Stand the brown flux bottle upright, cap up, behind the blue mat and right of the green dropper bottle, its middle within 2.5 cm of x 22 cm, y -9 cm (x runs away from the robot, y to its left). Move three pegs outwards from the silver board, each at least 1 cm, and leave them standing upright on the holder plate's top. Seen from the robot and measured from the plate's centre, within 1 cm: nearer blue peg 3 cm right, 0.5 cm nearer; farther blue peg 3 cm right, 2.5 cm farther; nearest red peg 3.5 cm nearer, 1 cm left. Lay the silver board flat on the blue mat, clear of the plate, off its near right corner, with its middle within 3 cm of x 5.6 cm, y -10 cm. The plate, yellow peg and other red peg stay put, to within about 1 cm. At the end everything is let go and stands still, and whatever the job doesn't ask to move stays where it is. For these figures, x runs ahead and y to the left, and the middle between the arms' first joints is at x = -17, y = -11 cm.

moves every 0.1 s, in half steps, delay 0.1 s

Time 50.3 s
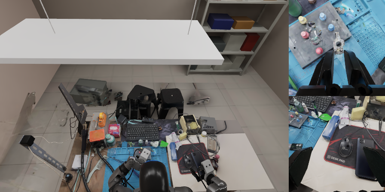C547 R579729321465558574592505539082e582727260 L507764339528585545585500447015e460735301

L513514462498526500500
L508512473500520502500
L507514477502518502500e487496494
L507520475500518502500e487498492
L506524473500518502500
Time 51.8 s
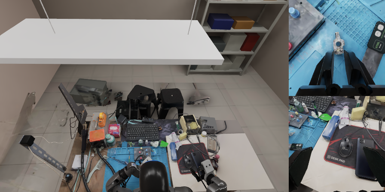C547 R579729321465558574592505539082e582727260 L510772329538585536570499428015e458737297

L498512500
L498510498
L498508498
L498506498498498500514
L498504498498498500510
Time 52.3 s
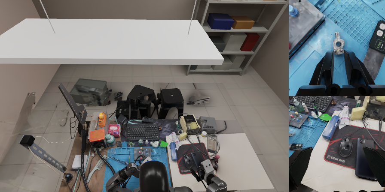C547 R579729321465558574592505539082e582727260 L510773329538585536570499428018e458737296

L498506498498498500505
L498506500
L498504500
L498504500
L498492500
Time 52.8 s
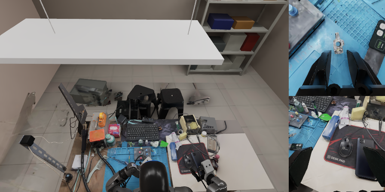C547 R579729321465558574592505539082e582727260 L510773329538585536570499428024e457737297

L498480500
L492458497500498498511
L487442496500500498511
L467434494498500498522e456448520
L453434492496500499516e413376526
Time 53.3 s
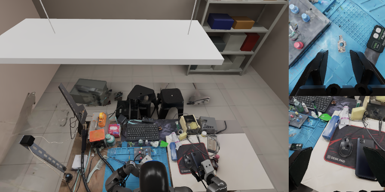C547 R579729321465558574592505539082e582727260 L507764330537585538570501429041e455732299

L464460491496498499509
L494488483491498493500
L521510477487502490500
L503504496e501510496
Le503514496
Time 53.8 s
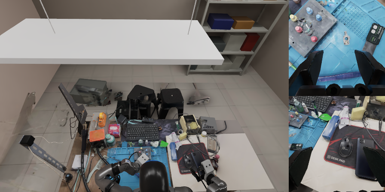C547 R579729321465558574592505539082e582727260 L503758329538585537570500428050e446718303

Le503514494
Le503514494
Le503516494
Le503516494
Le503516494
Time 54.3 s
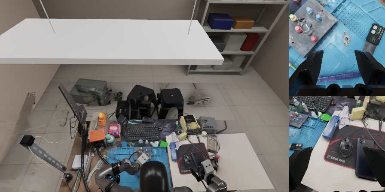C547 R579729321465558574592505539082e582727260 L503758329537585537570500429050e446718303

Le503516494
Le503516494
Le503516494
Le503516494
Le503516494
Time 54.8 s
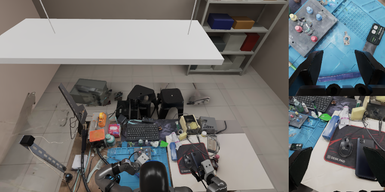C547 R579729321465558574592505539082e582727260 L502758329537585537571500429050e446718303

Le503516494
Le503514494
Le503514494
Le503514494
Le503514494
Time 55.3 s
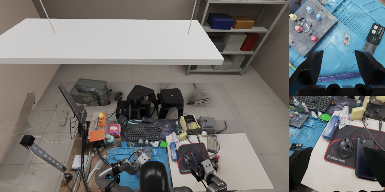C547 R579729321465558574592505539082e582727260 L502758329537585537571499429050e446718303

Le503514494
Le503514494
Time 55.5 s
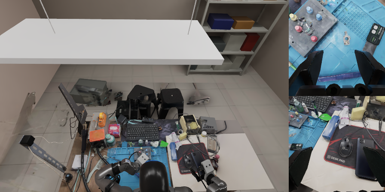C547 R579729321465558574592505539082e582727260 L502758329537585537571499429050e446718303

done
